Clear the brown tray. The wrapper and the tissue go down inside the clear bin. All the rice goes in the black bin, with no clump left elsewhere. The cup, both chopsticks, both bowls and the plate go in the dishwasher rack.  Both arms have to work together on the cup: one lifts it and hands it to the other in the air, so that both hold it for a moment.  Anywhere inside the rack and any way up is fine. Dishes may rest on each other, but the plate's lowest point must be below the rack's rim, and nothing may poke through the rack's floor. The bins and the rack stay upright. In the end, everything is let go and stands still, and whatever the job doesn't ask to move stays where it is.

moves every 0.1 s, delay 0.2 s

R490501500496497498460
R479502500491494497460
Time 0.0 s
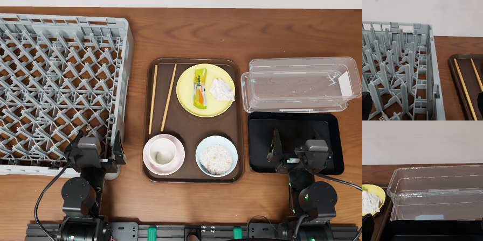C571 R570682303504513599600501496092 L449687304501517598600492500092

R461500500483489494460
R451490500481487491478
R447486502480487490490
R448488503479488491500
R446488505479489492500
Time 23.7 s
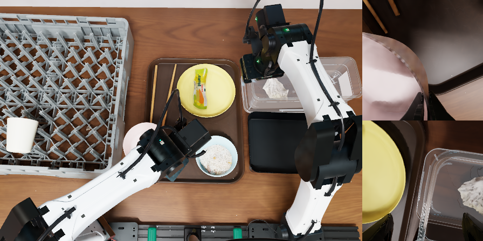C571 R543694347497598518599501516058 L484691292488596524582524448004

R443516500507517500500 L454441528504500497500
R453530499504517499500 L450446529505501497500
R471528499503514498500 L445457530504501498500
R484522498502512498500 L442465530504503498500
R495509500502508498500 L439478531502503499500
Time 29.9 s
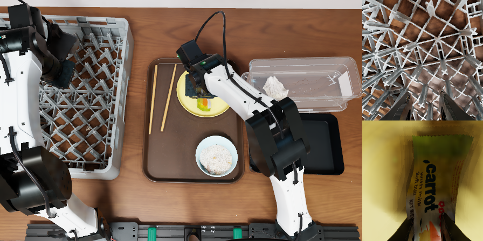C571 R516718347506597521600495495021 L431678338493597524597513477024

R529406514509533505490 L570525498501487494500
R543408517511538505490 L566534498501487494500
R562430514510541504490 L560544497501487495500
R573447512510541503490 L556550496500487495500
R580464506507540502490 L549549495499488496500
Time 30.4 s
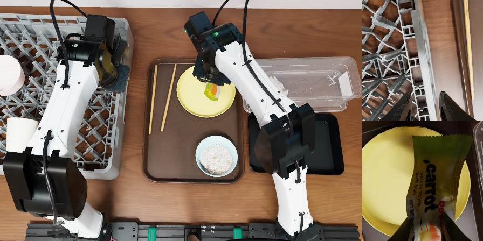C571 R527693350512598516592495460021 L462688338499596528599505486024

R583470503506539502490 L542549495498489497500
R583476499506539501490 L529542496496491499500
R582480496504538500490 L519533495496493500500
R581485495503537500490 L509521498497495501500
R580488496504537500490 L505514498498497501500
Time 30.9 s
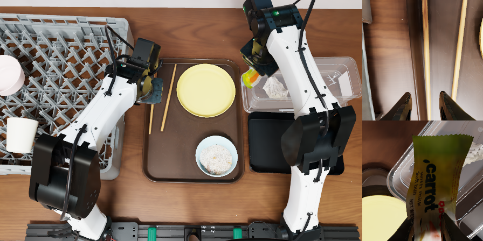C571 R562689353517598508558497419021 L478703337502596529600499496024

R580494498504537499490 L503512499498499502500
R579500498502537499490 L503512498498500502500
R563504500502530499490 L503511498498500503500
R548506501501524499490 L502511498498500503500
R527499501501514499490 L502510498
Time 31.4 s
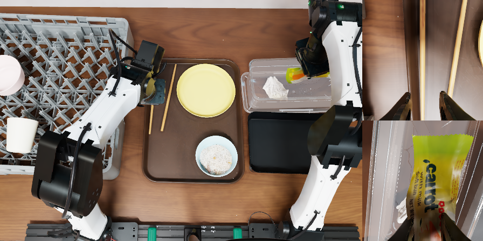C571 R596691352518598499513497401021 L479704337502596529600499499024

R512493503502507498490 L500506500
R505490503503503498490 L500502500
R504491502503501498490
R504491502502501498490
R504491500
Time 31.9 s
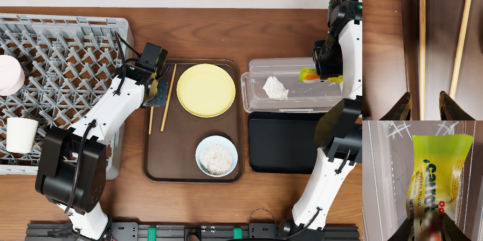C571 R602693352517598497501496400021 L479706336499596527600501499024

R504491502
R503495501
R502497500
R502498499
R501498500
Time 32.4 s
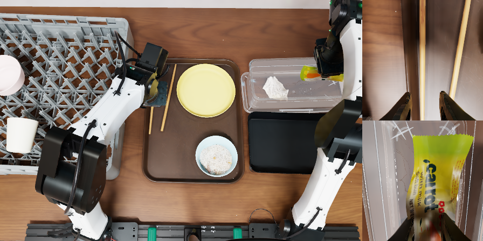C571 R602691352518598498501498400021 L479706336499596527600501499024

R500498500
hold
hold
hold
hold
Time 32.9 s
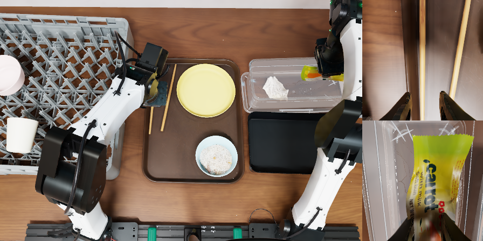C571 R603691352519598498501498400021 L479706336499596527600501499024

R500505500 L500507501
R500511500 L499513501
R500526498 L498530498
R499537495 L496543496
R498538493 L495541494497500501500
R498533493 L495532494497500501500
R499521495 L497518497
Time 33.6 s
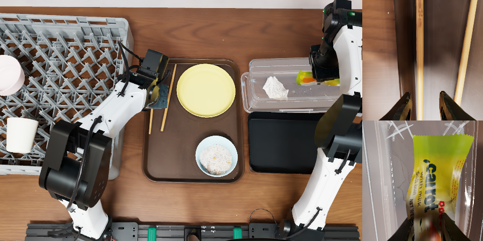C571 R603705353519598496501496400021 L480717337500596529600500499024

R499513495 L497511498
R499504497 L497508498
R499501497 L497507498
R499497498 L497506498
R499496498 L497505498
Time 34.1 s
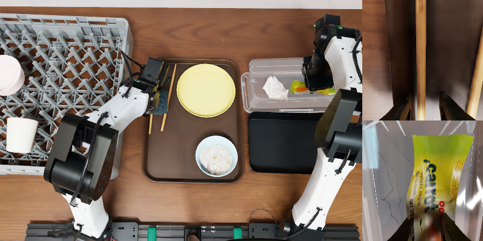C571 R603713352519598496500496400021 L480721337500596529600500499024

R499494498 L497505497
R499494498 L497505497
R499494498 L497505497
R499494498 L497505497
R500494499 L497504497
R500495500502499500526 L497504497498500501494
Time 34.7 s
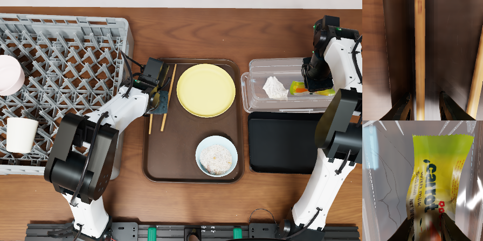C571 R602713351519598496500496400021 L480722337500596529600500499024

R500497500501499500526 L498503498498500501494
R499500499500499500516 L498503498498501501491
L498503498499500501493
R500494500 L497503499499500501484
R500486501 L497503498499500502487
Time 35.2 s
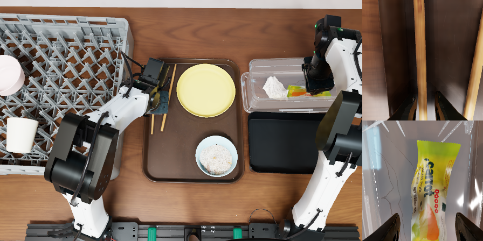C571 R602712351519598497500497400046 L480722337502596529600499498013

R500465502 L496503498499500502495
R501445506 L496503499499500502495
R495435502506497498484 L496497499499500502495
R488435496508494497484 L496491499
R470457474510487494492 L496473500
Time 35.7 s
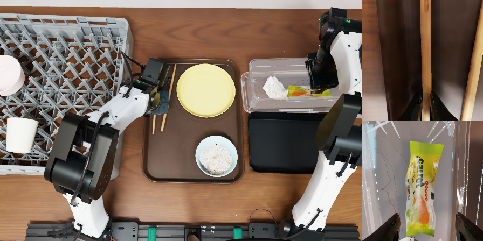C571 R602699350519598496501496400038 L480722337502596528600499498007

R454476461513480491500 L498456503
R443492444510477489500 L494433512503500497495
R444499440508477488500 L489413523506500494495
R448503442508478487500 L485399533510500492495
R450503443509478486500 L484395535511501492495
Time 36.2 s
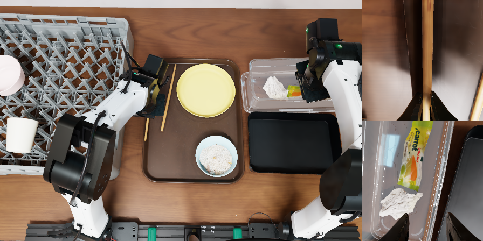C571 R582686332526594520525514404030 L473713331492599513600508499007

R451505444510479486500 L474409533509502492495
R452507446511481486500 L464423533508503492495
R454514448512483487500 L451452534506503493495
R455519451514485487500 L445477533504504494495
R458525454515486488500 L450492529502505494495
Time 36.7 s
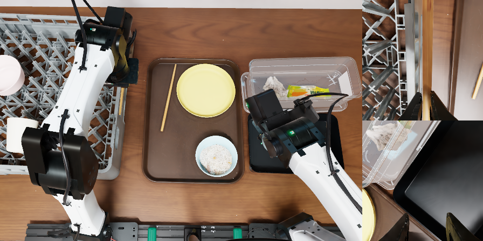C571 R556688306528585544561519424030 L456685342494599513600506503007

R461527457516488489500 L458494526503506495495
R474521468514494492500 L475489522506506495495
R483516480512498494500 L487485518507506495495
R494508493509502496500 L498481514508504495495
R499504498506503497500 L503479513508503495495
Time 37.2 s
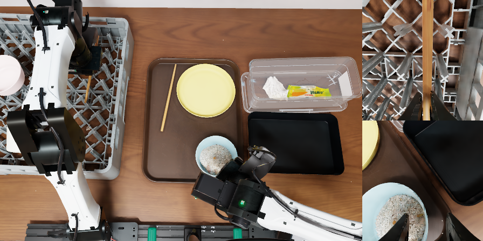C571 R538698287524575562581521445030 L436690349495600507600505501007

R503502501504503497500 L506479511508502495495
R503502501503502496500 L506479511509501496495
R503503500502501495500 L506480510509501496495
R503503500501500495500 L506480509508501496495
R502502500500500497500 L505481509508501496495
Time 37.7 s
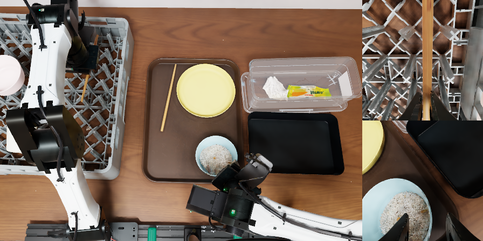C571 R537699287525571565579524444030 L436690349496600507600504499007

L503483507507500498495
L501487504505500499495
L500488502504500500495
L500489501503500500495
L499493501
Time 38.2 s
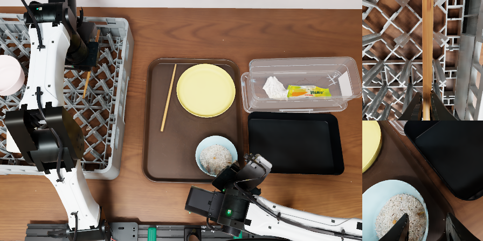C571 R538699287527570566579522444030 L437687351500599512600501499007

L499498500
L499502499
L499502498
L500502499
L500502499
L500502499
L500502499
L500502499
L500502499
L500502499
L500502499
hold
R500506502 L499508501
R500512503 L499514502
R501525506 L498530506499499500495
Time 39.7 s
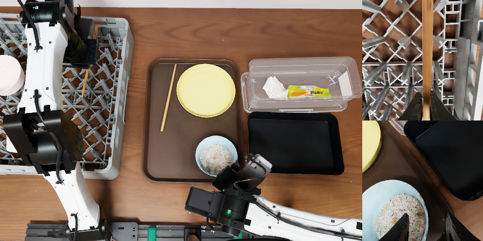C571 R538699287527570566580522444030 L437685352500599514600501499007

R501535509 L497545506
R504531509499499497500 L498552505497498500495
R505524507499499496500 L499557503495498500495
R503514506499499497500 L499551500494498500495
R502510505 L500546497493498500495
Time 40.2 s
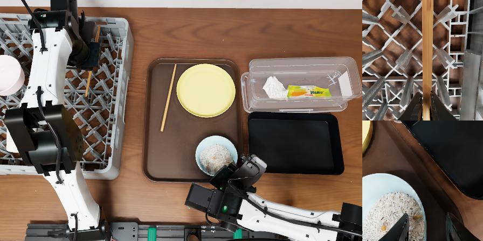C571 R538711289526571566579523443030 L436695357499598519600501499007

R501506504 L500534496495498500495
R501505503 L500527497496498500495
R501503502 L500522496496498500495
R501502502 L500520496495498500495
R500501502 L500519496495498500495
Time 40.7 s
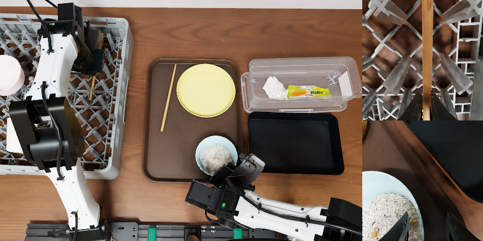C571 R538713290527571565580521444030 L436703357499598517600501498007

R500501502 L500519496495498500495
R500501502501500500470 L500518496496498500514
R500501501501500500470 L500517496496498500506
R501501500500500499491 L500509495496499500500
R502501500500500499494 L500498495
